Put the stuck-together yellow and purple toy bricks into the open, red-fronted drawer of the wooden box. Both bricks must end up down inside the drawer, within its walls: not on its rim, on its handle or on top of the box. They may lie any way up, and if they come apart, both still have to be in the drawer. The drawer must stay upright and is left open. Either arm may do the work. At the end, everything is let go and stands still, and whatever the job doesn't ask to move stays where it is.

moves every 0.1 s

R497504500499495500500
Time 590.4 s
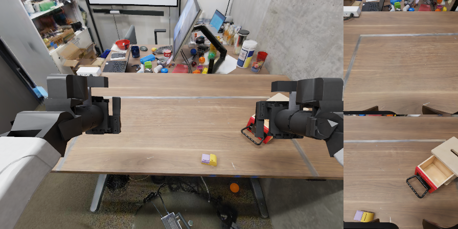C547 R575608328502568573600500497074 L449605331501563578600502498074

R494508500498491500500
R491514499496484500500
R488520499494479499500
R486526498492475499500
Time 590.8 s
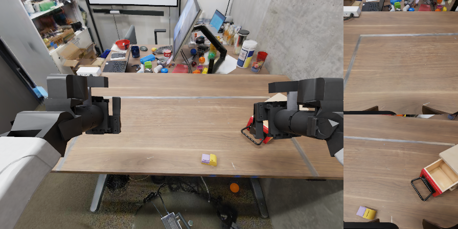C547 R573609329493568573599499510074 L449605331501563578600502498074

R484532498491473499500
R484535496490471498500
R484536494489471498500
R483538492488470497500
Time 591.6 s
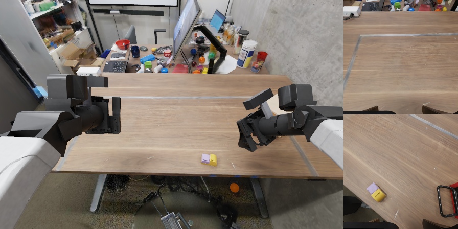C547 R565624329465578551581498558074 L449605331501563578600502498074

R482527492492470496500
R480526493493469496500
R480526493493469496500
R482526492493470496500
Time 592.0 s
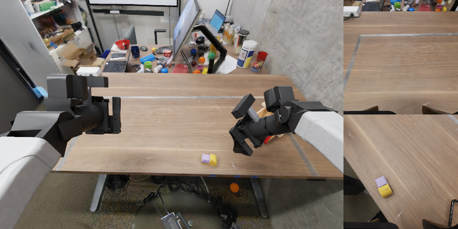C547 R561630329457582537562497578074 L449605331501563578600502498074

R483527492493470495500
R483527492493470495500
R483526492494470495500
R484526493494473495500
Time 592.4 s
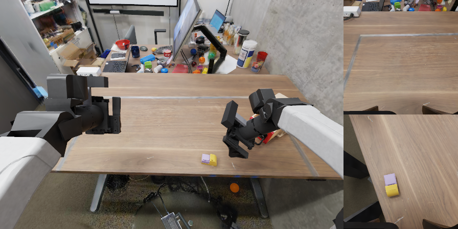C547 R556637329454586521538498592074 L449605331501563578600502498074

R486524492495477496500
R489519493496483497500
R492517494496489498500
R493516495496494499500
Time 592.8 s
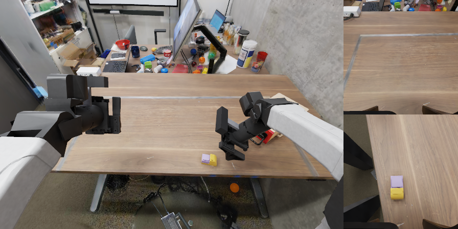C547 R553640329454588513524497597074 L449605331501563578600502498074

R493517496496496499500
R493517496496497500500
R493519496496498500500
R494520496496499499500
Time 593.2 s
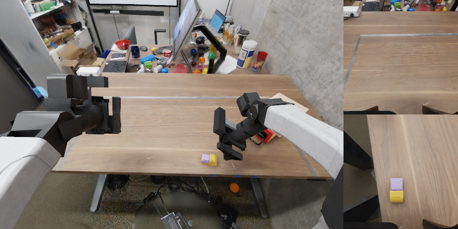C547 R551641330454587514522496598074 L449605331501563578600502498074

R494521494495499499500
R496520492495499499500
R498518491494500499500
R499517491494500499500
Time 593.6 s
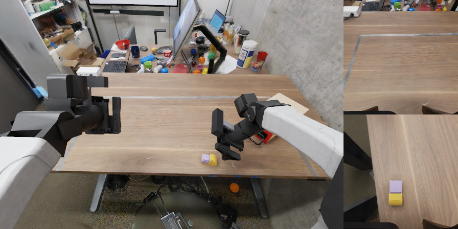C547 R550642331453587514521495598074 L449605331501563578600502498074

R499516491494500499500
R500516491494500499500
R500516490494500499500
R500516490493500499500
R500516490493500499500
R500516490493500499500
R499515490494500499500
R500515490494500499500
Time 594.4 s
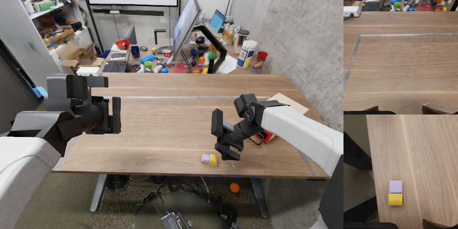C547 R550643331453587513521496598074 L449605331501563578600502498074

R500513490494500499500
R499511492495500499500
R499510492495500499500
R499510492495500499500
R500510492495500499500
R500510492495500499500
R500510492496500499500
R500509492496500499500
R500509492496500499500
R500509493496500499500
R500509493496500499500
R500509493496500499500
R500509493496500499500
R500509493496500499500
R495516497497501500500
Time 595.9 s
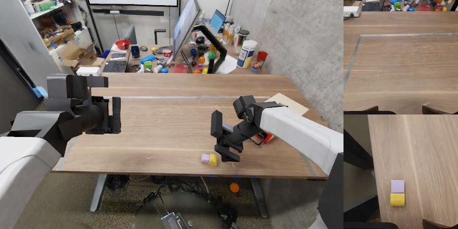C547 R550645329454588511520498598074 L449605331501563578600502498074

R491521503499502500500
R487526506
R485525509502502500500
R488518510503502500500
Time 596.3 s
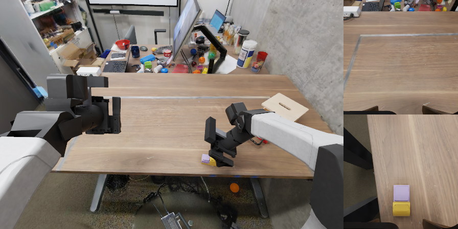C547 R546654329454588508520501598074 L449605331501563578600502498074

R490514510503502501500
R492511509503502501500
R493511507
R494510504
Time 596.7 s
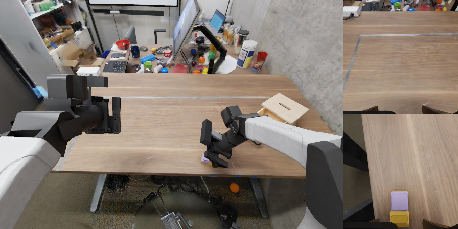C547 R543657330454588510521500598074 L449605331501563578600502498074

R494509503501500500493
R495508503501500500493
R495508503
R497507502
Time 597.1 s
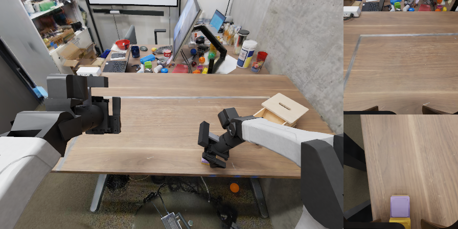C547 R542660330453588510521500598068 L449605331501563578600502498074

R497506501500501499493
R498505500499500499493
R498504501499500500460
R499502501500500500460
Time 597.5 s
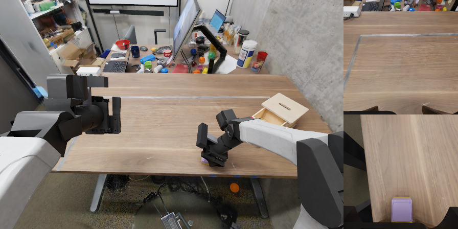C547 R541662329454588509521501598039 L449605331501563578600502498074

R500500502500501500460
R500499503501501500472
R500499503501500500473
R500499503501500500473
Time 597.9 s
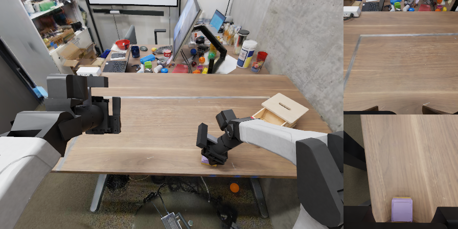C547 R541662329454588508521501598029 L449605331501563578600502498074

R500499503
R500499503
R500499503
R500499503
R500499503
R500499503
R500499503
R500499503
R500499503
R500499503
R500499502
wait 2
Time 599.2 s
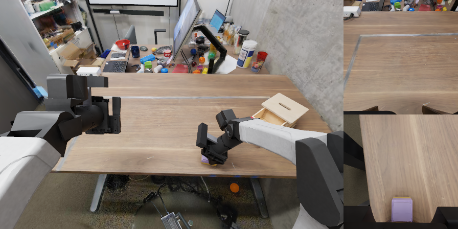C547 R541662330454588509521501598029 L449605331501563578600502498074

hold
R501487501
R502475501
R505467502500507500490
R508465501500514500490
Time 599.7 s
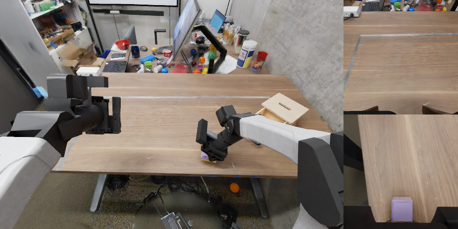C547 R541658332454588510522500597029 L449605331501563578600502498074

R512464499499521500490
R516462501499526500490
R520461506500529501490
R523462507500531501490
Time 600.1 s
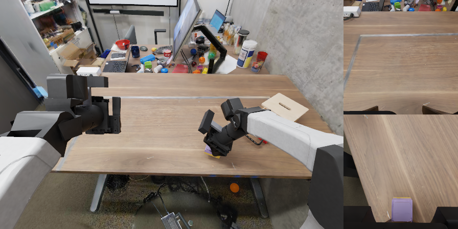C547 R544649334458589520543500590029 L449605331501563578600502498074

R525465507500531501490
R525467506500531501490
R526469506500531501490
R526469506500531501490
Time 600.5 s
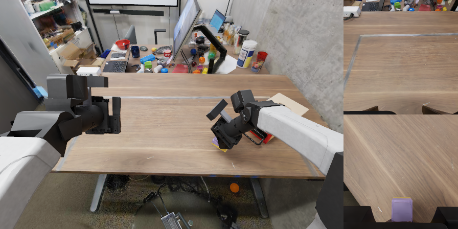C547 R552643338466589531567500574029 L449605331501563578600502498074

R528470507500531501490
R528470507500531501490
R529472507500531501490
R529473506500531500490
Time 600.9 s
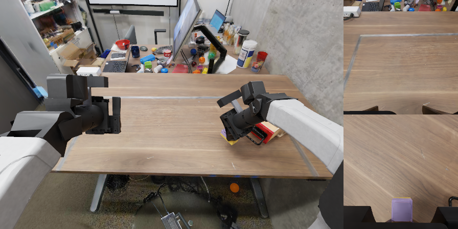C547 R560636342477588540586499551029 L449605331501563578600502498074

R529476506500531500490
R529479506499531501490
R530483506498531501490
R531487506498531501490
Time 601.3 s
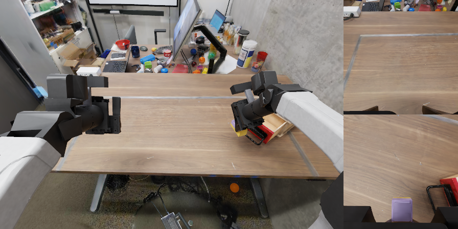C547 R568629347489587548597499525029 L449605331501563578600502498074

R531491506497531501490
R531494504496530502490
R531494505496530502490
R531493505497531502490
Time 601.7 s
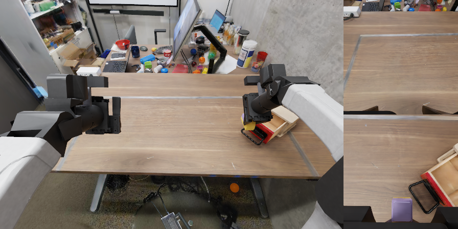C547 R577627352502587549600499497029 L449605331501563578600502498074

R531493505497531501490
R530494504497531501490
R531495504496531501490
R531497504496531502490
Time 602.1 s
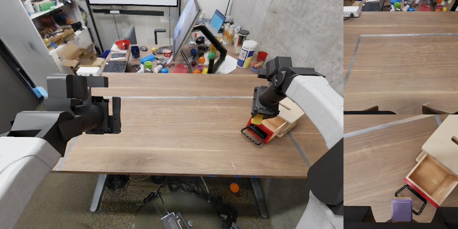C547 R585624357516587547595500468029 L449605331501563578600502498074

R531498503496531502490
R531499502496531502490
R530500502496531501490
R530501502496531501490
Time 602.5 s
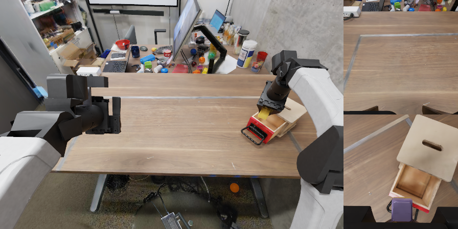C547 R595622363528587541582501443029 L449605331501563578600502498074

R530504501497531501490
R529506500497531502490
R521506494496523502490
R518508494498517501490
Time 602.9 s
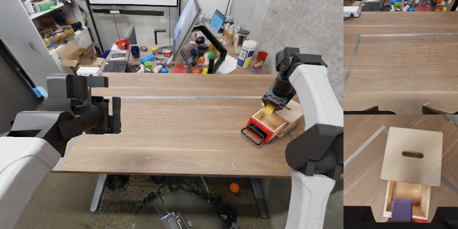C547 R603623367537586534565502424029 L449605331501563578600502498074

R514509492498513501490
R514509497500511501490
R512508498500508501490
R510511499499506500490
